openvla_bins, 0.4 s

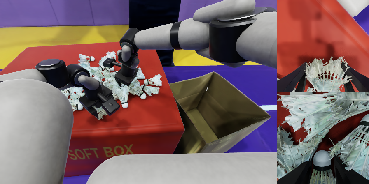R -67 -30 641, -23 59 77, 42 -66 63, 34. L -140 78 532, 10 76 65, -68 52 -51, 51. Base. Camera 890, 0 -69 -72

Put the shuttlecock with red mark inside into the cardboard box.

127 130 131 128 128 128 97 130 136 131 125 128 127 146 128 128 128
